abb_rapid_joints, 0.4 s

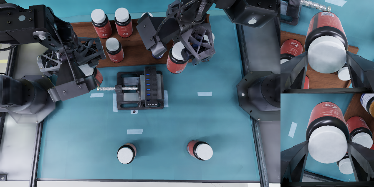R joints -13 5 -9 -1 96 -36, 87 -101 259, 0 -2 -100, 92 39 -1, 47. L joints 9 -12 15 0 88 81, 46 181 231, 0 3 -100, -31 95 3, 47. Camera -133 4 676, 22 3 -97, -1 -100 -3
T_ROB_R: MoveAbsJ [-12.7,4.8,-8.8,-0.9,95.5,-35.7], vmax, fine, tool0;
T_ROB_R: g_MoveTo 47.1;
T_ROB_L: MoveAbsJ [9.3,-12.3,14.8,-0.3,87.9,80.5], vmax, fine, tool0;
T_ROB_L: g_MoveTo 47.0;

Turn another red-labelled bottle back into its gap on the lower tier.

T_ROB_R: MoveAbsJ [-23.2,10.3,-16.8,-0.7,97.5,-65.2], vmax, fine, tool0;
T_ROB_R: g_MoveTo 34.6;
T_ROB_L: MoveAbsJ [21.8,-11.0,12.9,-0.7,88.0,72.3], vmax, fine, tool0;
T_ROB_L: g_MoveTo 34.6;
